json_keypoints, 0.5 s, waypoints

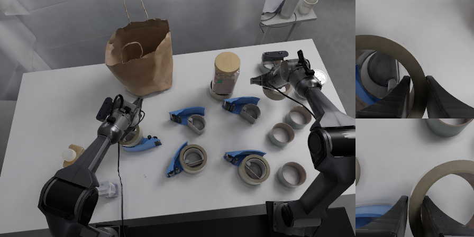R 461 -338 112, 37 -4 -93, -11 -99 -1, 15. L 379 186 110, 31 13 -94, 82 -53 19, 14. Camera 15 14 871, 42 1 -91, -11 -99 -6
{"right": {"points": [416.1, -333.5, 223.6, 462.6, -320.7, 112.3, 458.6, -355.2, 112.1]}, "left": {"points": [341.9, 170.7, 223.3, 392.8, 177.4, 113.5, 364.9, 195.5, 106.9]}}

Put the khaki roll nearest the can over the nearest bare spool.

{"right": {"points": [354.8, -275.6, 241.3, 373.4, -233.9, 129.9, 382.6, -251.4, 126.6]}, "left": {"points": [343.7, 169.2, 205.8, 388.8, 179.1, 94.6, 372.4, 189.8, 90.7]}}
